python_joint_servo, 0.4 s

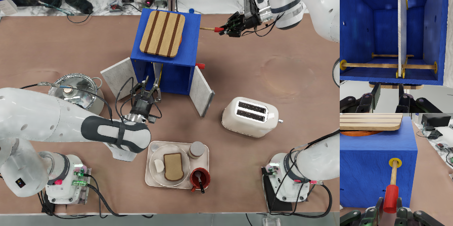R joints 13 18 -3 -109 69 123 -115, 623 -232 259, 9 79 -60, 99 -11 1, 22. L joints -50 2 -24 -153 121 102 23, 346 102 276, 96 -29 0, 29 96 0, 30. Camera -89 23 1036, 35 0 -94, -1 -100 0
right.servo_j([0.232, 0.306, -0.050, -1.908, 1.197, 2.141, -2.005])
right.gripper.move(0.022)
left.servo_j([-0.878, 0.040, -0.427, -2.666, 2.104, 1.779, 0.404])
left.gripper.move(0.030)

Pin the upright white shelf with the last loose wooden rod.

right.servo_j([0.254, 0.343, -0.033, -1.868, 1.213, 2.163, -1.983])
right.gripper.move(0.000)
